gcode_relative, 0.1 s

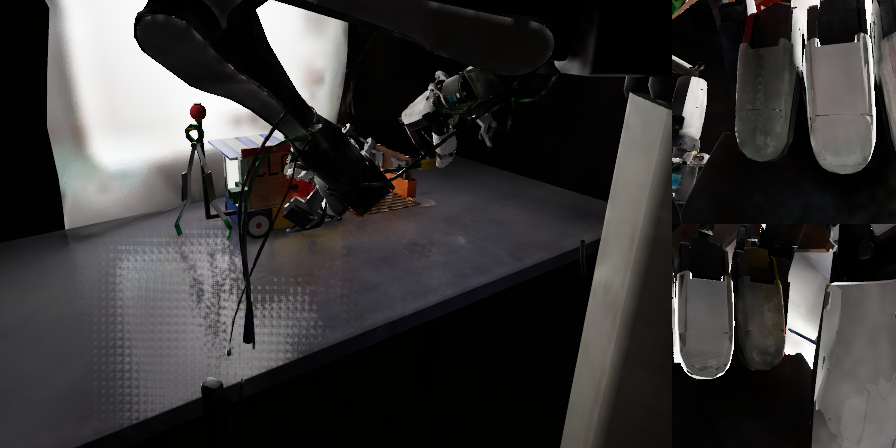R 431 -220 109, 15 10 -98, -98 17 -13, 14, tips 41 90 66, 42 50 71, 27 74 5, 41 73 -7, 56 69 -19. L 397 91 99, 26 -51 -82, 78 -39 49, 35, tips 34 -103 74, 36 -43 77, 19 -74 13, 33 -75 -2, 47 -74 -14. Camera -288 583 412, 73 -56 -38, -61 -79 0

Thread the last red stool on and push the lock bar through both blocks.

T1 G91 G1 X0.0 Y0.0 Z0.0 A0.0 B0.0 C0.0 S0.0
T2 G91 G1 X6.2 Y8.2 Z2.1 A-3.2 B1.9 C1.7 S0.0
